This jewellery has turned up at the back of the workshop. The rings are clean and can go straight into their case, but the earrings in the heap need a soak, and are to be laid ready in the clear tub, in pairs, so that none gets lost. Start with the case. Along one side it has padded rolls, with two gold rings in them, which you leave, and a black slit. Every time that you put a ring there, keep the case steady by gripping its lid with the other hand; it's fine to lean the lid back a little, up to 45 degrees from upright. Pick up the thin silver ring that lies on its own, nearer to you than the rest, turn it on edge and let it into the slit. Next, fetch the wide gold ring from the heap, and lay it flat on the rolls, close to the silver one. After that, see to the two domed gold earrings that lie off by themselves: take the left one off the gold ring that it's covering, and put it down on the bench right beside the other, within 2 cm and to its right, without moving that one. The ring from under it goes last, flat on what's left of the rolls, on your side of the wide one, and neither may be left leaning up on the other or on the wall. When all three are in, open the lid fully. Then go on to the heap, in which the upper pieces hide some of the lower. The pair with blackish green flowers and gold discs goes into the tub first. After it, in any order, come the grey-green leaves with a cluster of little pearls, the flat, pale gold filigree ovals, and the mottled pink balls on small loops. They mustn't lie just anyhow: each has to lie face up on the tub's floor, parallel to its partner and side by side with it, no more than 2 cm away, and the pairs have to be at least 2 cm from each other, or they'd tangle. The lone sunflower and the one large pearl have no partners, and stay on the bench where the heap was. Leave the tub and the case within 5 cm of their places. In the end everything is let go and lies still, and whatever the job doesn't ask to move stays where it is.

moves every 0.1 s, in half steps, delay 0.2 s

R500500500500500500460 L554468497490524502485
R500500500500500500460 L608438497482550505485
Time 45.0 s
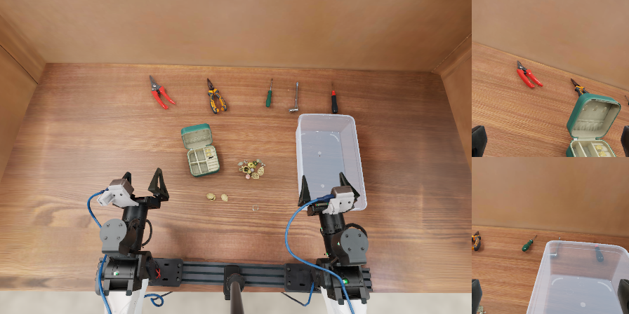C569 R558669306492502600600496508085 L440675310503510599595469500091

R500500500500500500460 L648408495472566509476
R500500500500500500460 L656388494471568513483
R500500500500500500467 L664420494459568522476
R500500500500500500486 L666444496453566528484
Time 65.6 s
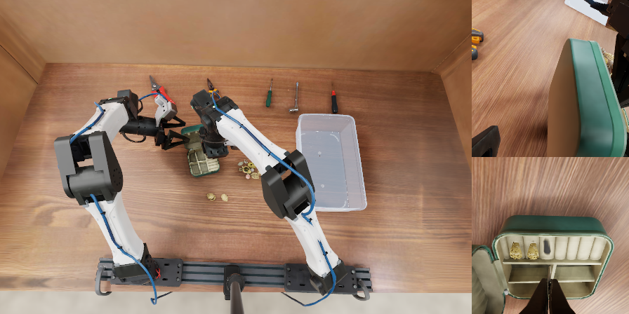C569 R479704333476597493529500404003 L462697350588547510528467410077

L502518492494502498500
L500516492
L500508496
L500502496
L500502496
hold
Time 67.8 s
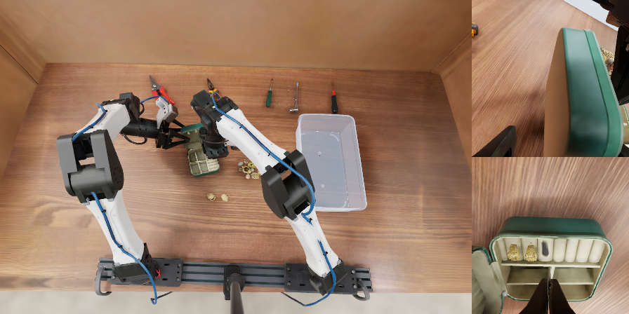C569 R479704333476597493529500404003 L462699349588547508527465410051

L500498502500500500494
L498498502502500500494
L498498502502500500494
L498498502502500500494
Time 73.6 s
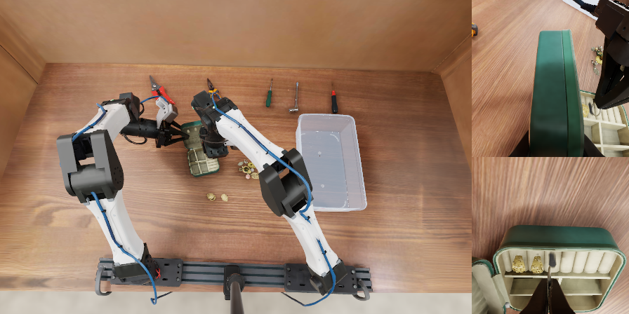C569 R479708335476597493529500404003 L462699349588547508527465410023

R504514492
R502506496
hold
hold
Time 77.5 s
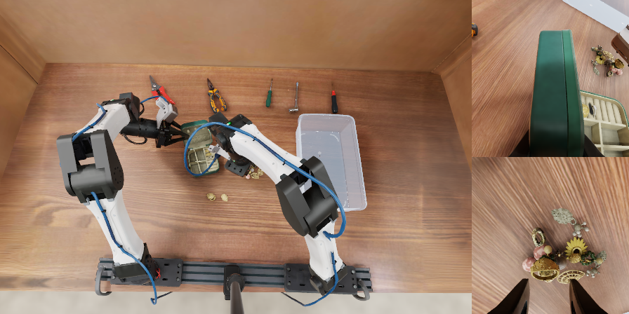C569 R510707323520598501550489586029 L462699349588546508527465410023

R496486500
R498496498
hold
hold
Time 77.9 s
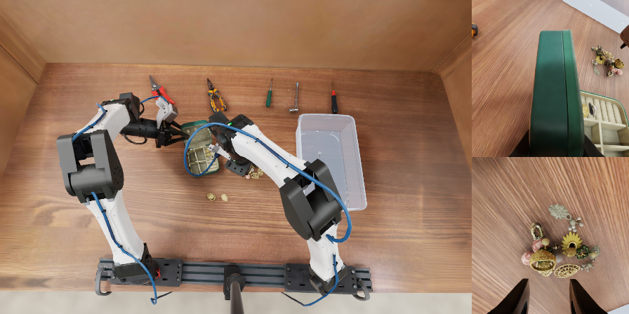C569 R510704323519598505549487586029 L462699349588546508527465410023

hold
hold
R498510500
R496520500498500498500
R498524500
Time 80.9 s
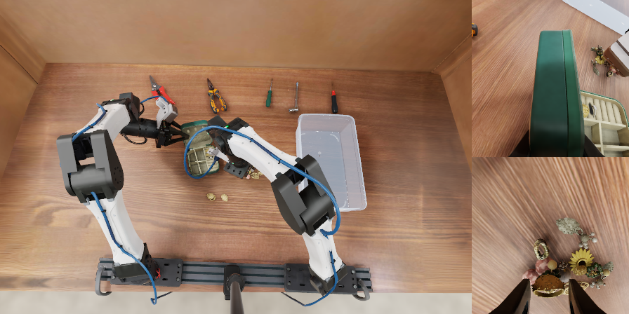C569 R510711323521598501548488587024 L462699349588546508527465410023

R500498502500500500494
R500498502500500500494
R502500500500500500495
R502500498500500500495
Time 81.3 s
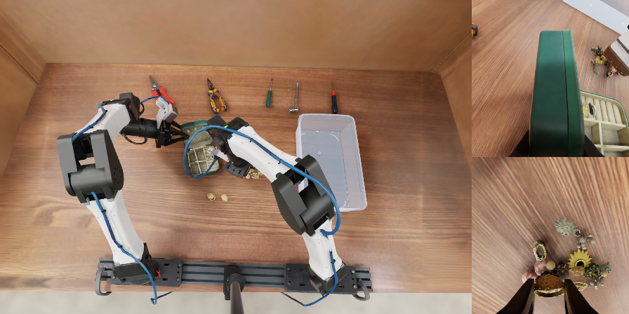C569 R510711324521598502548488587022 L462699349588546508527465410023

R502500498500500500507
hold
hold
hold
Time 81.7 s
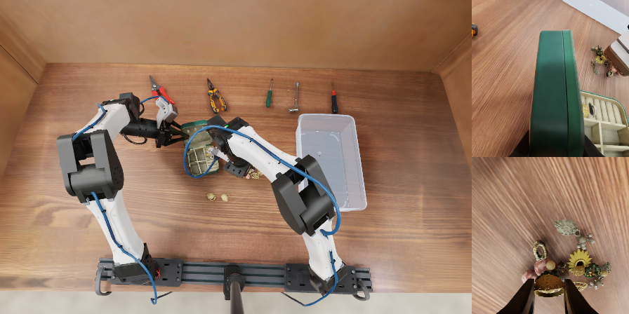C569 R510711324521598502548488587022 L462699349588546508527465410023

R502488498502500502500
R502476498
R502466498506500504500
R500454500508500506500
R480446507515548515500
R461444512519596523500
R443452521523636529500
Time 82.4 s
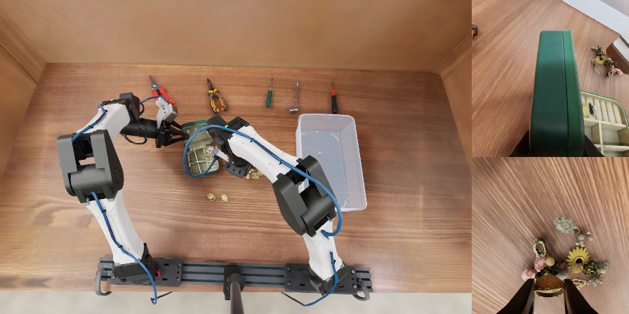C569 R510708323520598502551488585022 L462699349588546508527465410023

R435460523522656533500
R435478515512664531500
R432494511503668530500
R432506509495670528500
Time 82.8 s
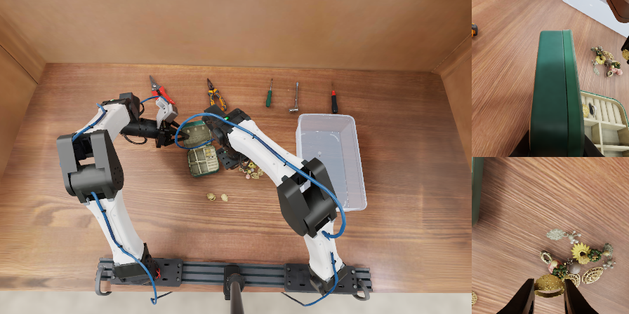C569 R501701328507600505594492532022 L462699349588546508527465410023

R432510507489672529500
R432506507485672527500
R432502509481674527500
R436506509479656523500
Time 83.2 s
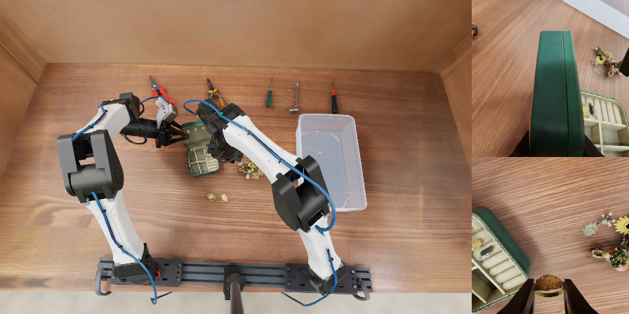C569 R491702330494600501582506444022 L462699349588546508527465410023

R442514507477640521500
R458520504483596513500
R474522499488560507500
R484516501494530502500
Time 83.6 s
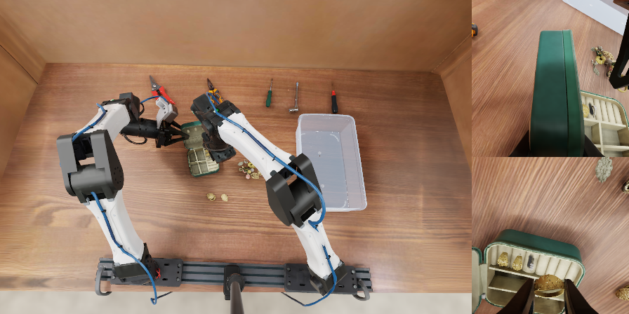C569 R484703331486599499537504407022 L462699349588546508527465410023

R488510501498516502500
R492510498498508500500
R492510498
R494510496
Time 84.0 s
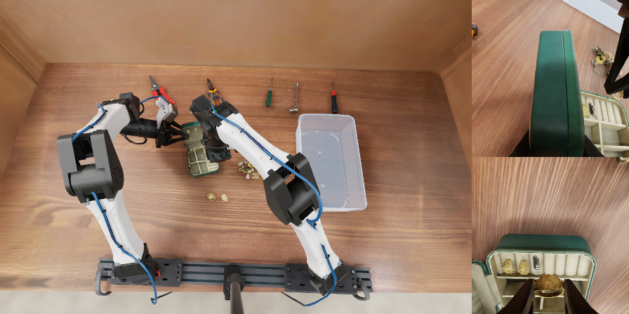C569 R483704332485599500525504403022 L462699349588546508527465410023

R494510496
R494508498
R496504498
hold
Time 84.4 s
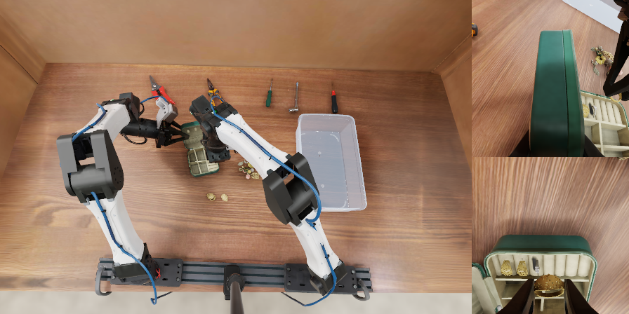C569 R483705331485599499524502403022 L462699349588546508527465410023

R498496502
R498496502
R498496502
hold
hold
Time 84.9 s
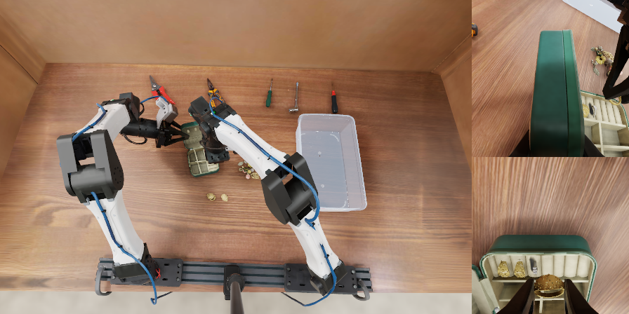C569 R482705331485599499524502403022 L462699349588546508527465410023

hold
R498506500
R496514500
R496518498498500498500
R502524494494500496500
R504526494494500496500
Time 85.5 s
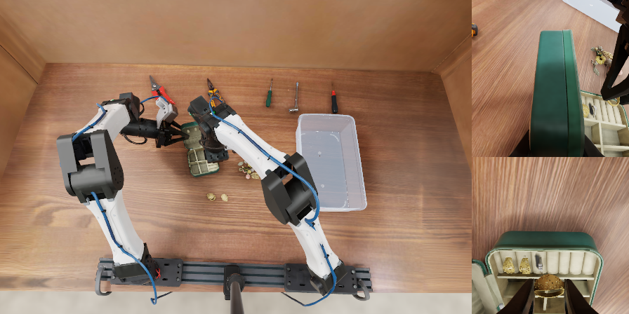C569 R481705332484599500524504403022 L462699349588546508527465410023

R504520494
R504514496
R504514496
R506514496
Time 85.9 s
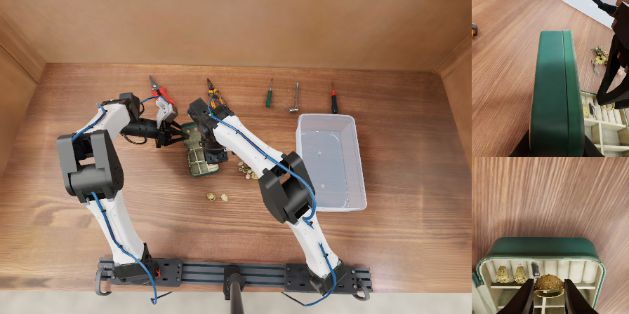C569 R481708332485599499524502403022 L462699349588546508527465410023

R506514494
R506514494496500496500
R508514494496500496500
R506514494
R506508494
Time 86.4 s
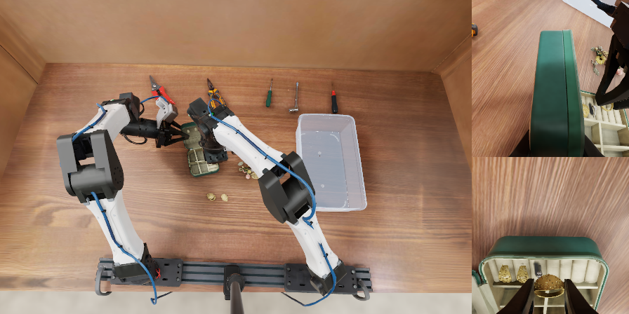C569 R481708332485599499524502403022 L462699349588546508527465410023

R506506494
R506506496
R506506496
R504506496
R504506496
R504504496
R504504498
hold
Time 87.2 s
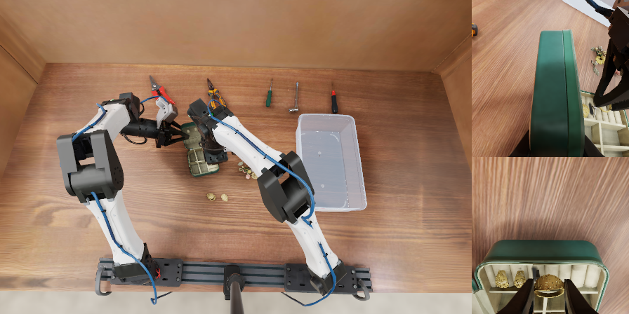C569 R481709332486599498524502403022 L462699349588546508527465410023

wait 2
R502502498
R502502496498500498500
R502500496
hold
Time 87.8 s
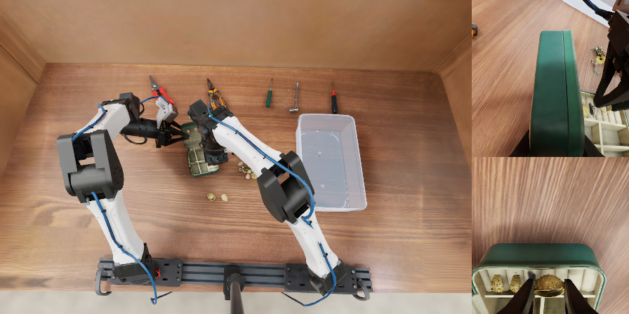C569 R482710331487599497524500403022 L462699349588546508527465410023

R496496502
R496496502
R496496502
R496496502
R496496502
R496496504
R496496504
R496496504
R496496504
R498496502
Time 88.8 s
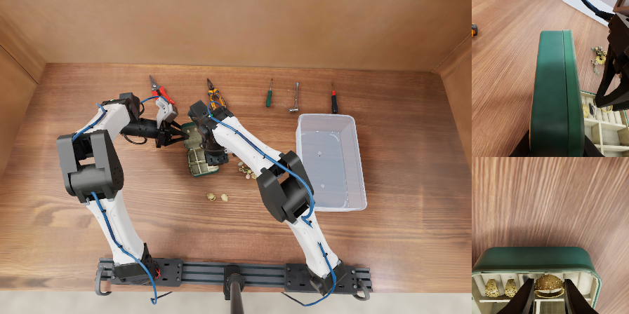C569 R482710331487599496524499403022 L462699349588546508527465410023

R498496502
hold
R498496502
hold
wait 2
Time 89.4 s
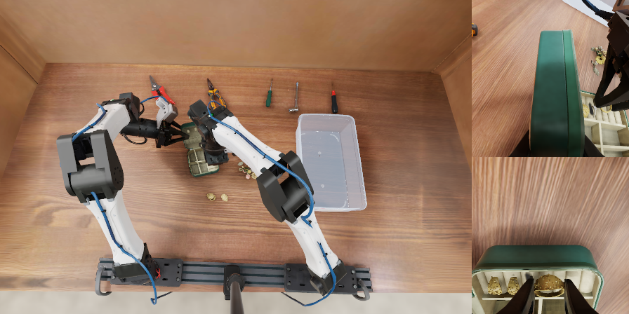C569 R482710331487599497524500403022 L462699349588546508527465410023

R500500500500500500514
R500500500500500500506
hold
hold
hold
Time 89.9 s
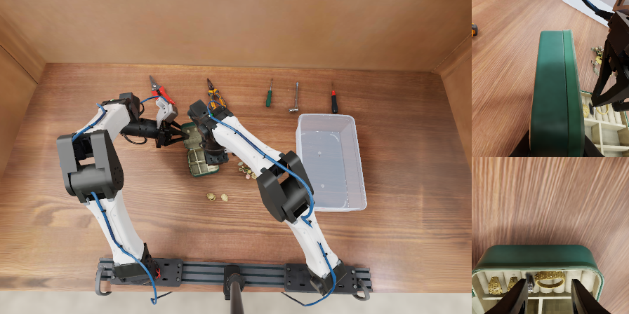C569 R482710331487599497524500403028 L462699349588546508527465410023

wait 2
R500488500502500502500
R500478500
R500466500504500504500
R500456502506500506500
R497456484512454501500
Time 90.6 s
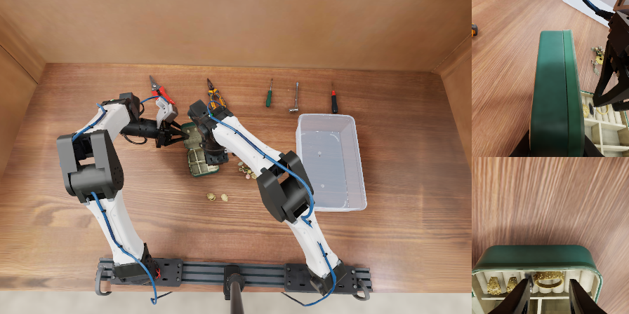C569 R482710331487599496524499403028 L462699349588546508527465410023

R494456466518406497500
R492454452520366497500
R495456448522348495500
R506464450520340493500
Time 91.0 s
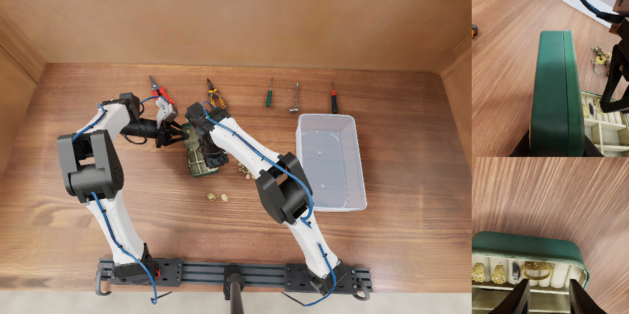C569 R480708326489599494553501415028 L462699349588546508527465410023

R512472449520336491500
R514476451516332491500
R514476449513332489500
R512476451512330491500
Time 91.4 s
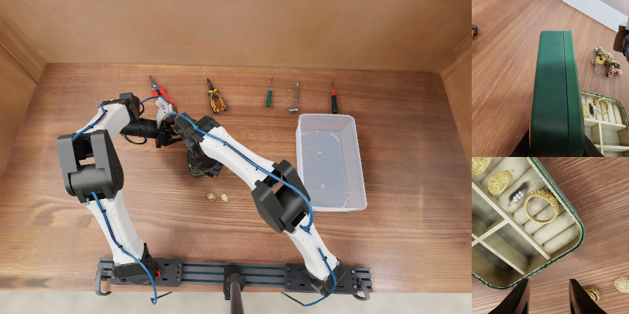C569 R478707316497600493599502488028 L462699349588546508527465410023

R512478451510330492500
R514482451506330492500
R514486451504332492500
R516498465502364492500
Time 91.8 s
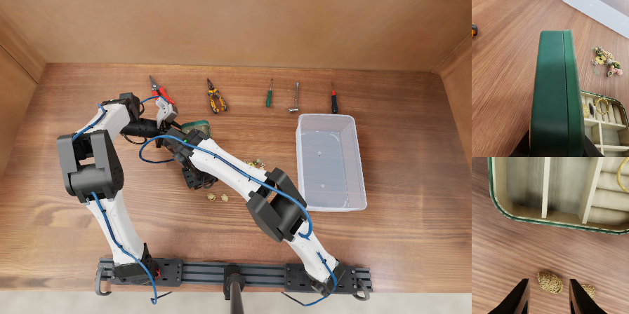C569 R477708307505600495576500565028 L462699349588546508527465410023

R515508477502396494500
R516506493502438498500
R514504501502466500500
R514496503504482500500
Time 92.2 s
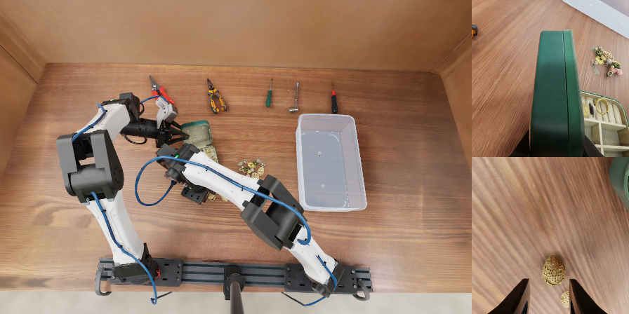C569 R477711302510599496537500593028 L462699349588546508527465410023

R514492503504490500500
R514492503504492498500
R512490503504494500500
R512490503504494500500
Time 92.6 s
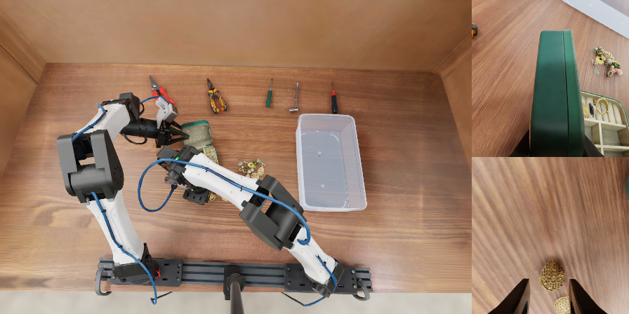C569 R478711302510599496534500594028 L462699349588546508527465410023

R512490501
R510488502
R504484504
R500486504
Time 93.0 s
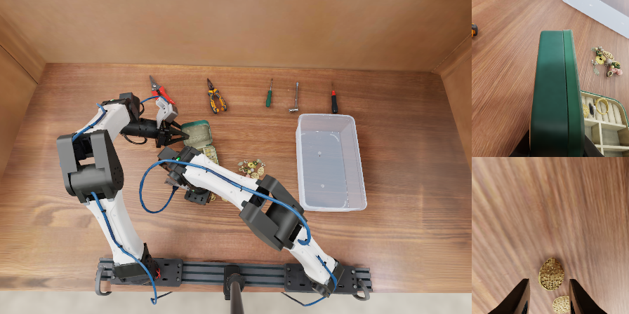C569 R479712302512599497532500595028 L462699349588546508527465410023

R500492504
hold
hold
hold
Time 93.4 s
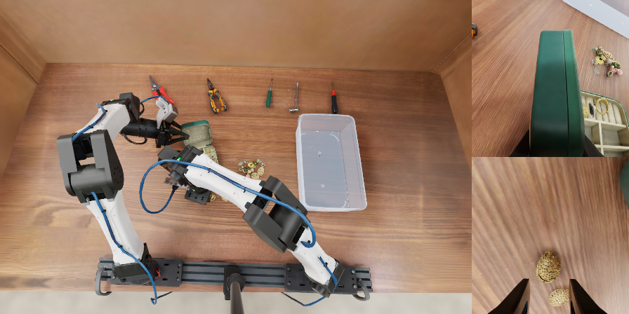C569 R479710303510599498531498595028 L462699349588546508527465410023

hold
R500512500498502498500
R500524500
R500532500496502496500
R502538496494502494500
R504540496494502492500
R504546496494502492500
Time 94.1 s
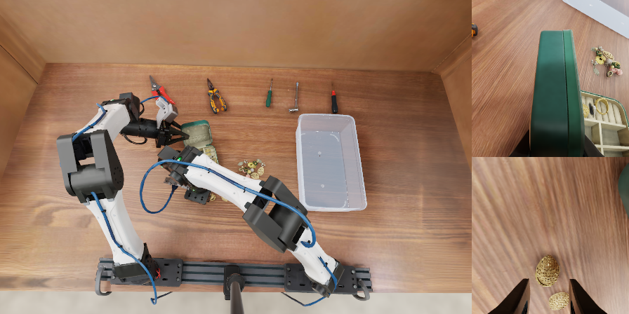C569 R478710303509600499531498595028 L462699349588546508527465410023

R504548494494502492500
R506548494492502490500
R508544492492502490500
R508542492492502490500
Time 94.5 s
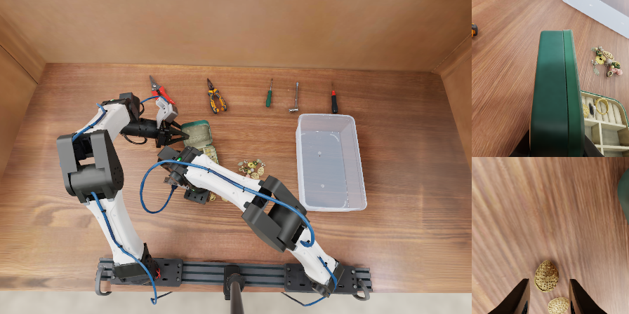C569 R478712303509600499531498595028 L462699349588546508527465410023

R506536494494502492500
R506534494494502492500
R506534494494502492500
R506534494494502492500
R506530496494502494500
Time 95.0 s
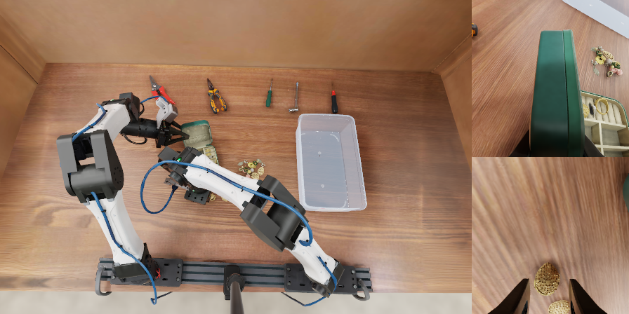C569 R478713303510599498531498595028 L462699349588546508527465410023

R502516496
hold
hold
hold
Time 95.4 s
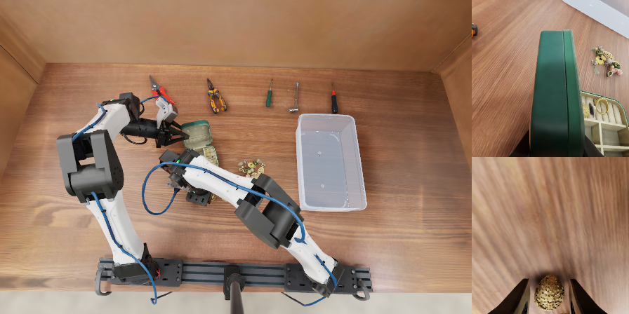C569 R479717302513599496531499595028 L462699349588546508527465410023

R498498500500500500495
R498498500500500500495
R498498502500500500494
R496498502500500500494
R496498502500500502494
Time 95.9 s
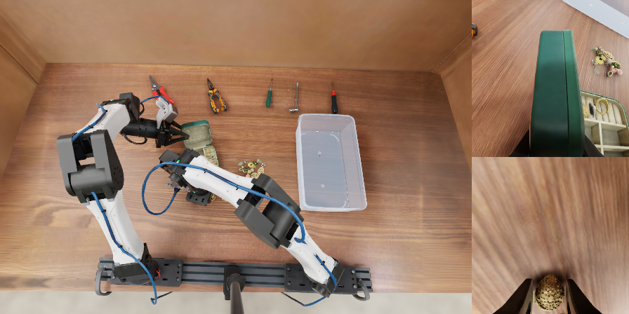C569 R479717302513599496531500595022 L462699349588546508527465410023

R496498502500500502494
R496498502500500502495
R498498502500500500495
R498498502500500500507
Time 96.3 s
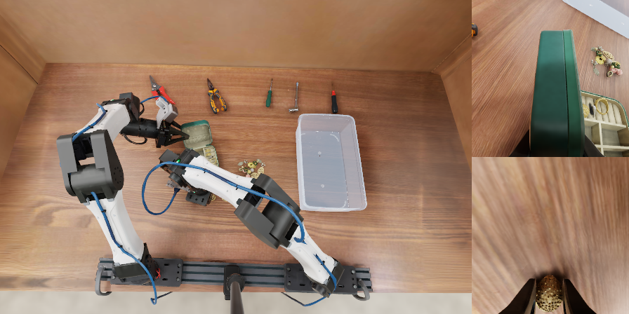C569 R479717302513599496531500595020 L462699349588546508527465410023

hold
hold
hold
R500488500502500502500
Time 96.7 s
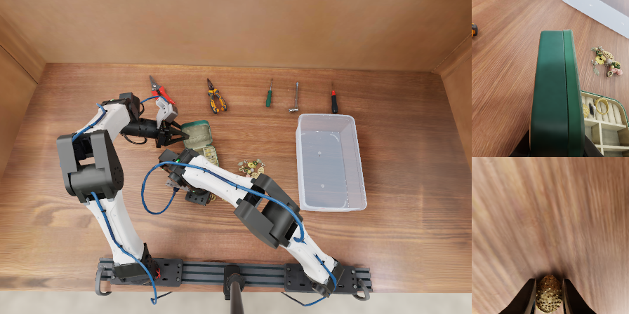C569 R479717303513599496531499595020 L462699349588546508527465410023

R498480500
R498470500504500506500
R496460502504500508500
R520458503513534513500
R544454502521568517500
R570454501523596519500
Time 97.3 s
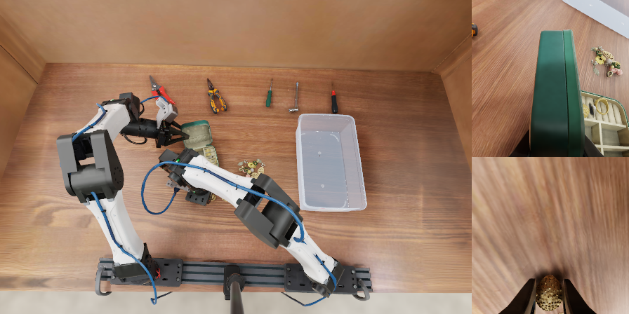C569 R479717302513599497533499594020 L462699349588546508527465410023

R580460502523612519500
R584472500521618521500
R584482496521618525500
R574494496519602523500
